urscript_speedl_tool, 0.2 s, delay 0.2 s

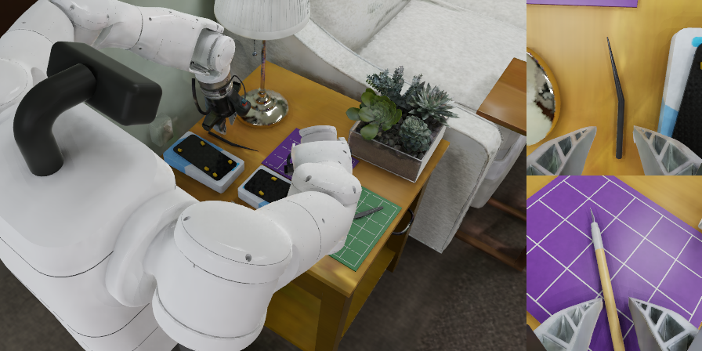R 132 1073 892, 6 85 53, 100 -8 1, 29. L -90 1014 1011, 10 98 18, -50 21 -84, 31. Camera 1089, 0 77 64, 100 0 0

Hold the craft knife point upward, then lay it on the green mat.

speedl(in_tool([-0.002, 0.000, 0.004, 0.00, 0.00, 0.00]), a=5) # right
rq_move(255) # right
speedl(in_tool([0.000, 0.000, 0.000, 0.00, 0.00, 0.00]), a=5) # left
rq_move(183) # left
